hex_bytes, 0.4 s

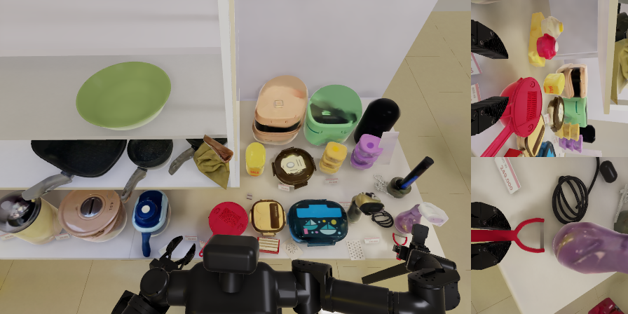R 712 1267 331, 25 89 39, 92 -10 -38, 16. L -230 1182 341, 48 25 84, 87 0 -49, 59. Camera 1321, -2 83 55, 100 2 0

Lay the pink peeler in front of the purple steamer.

7C48099857F98037FFFFF8008008008008008006D1
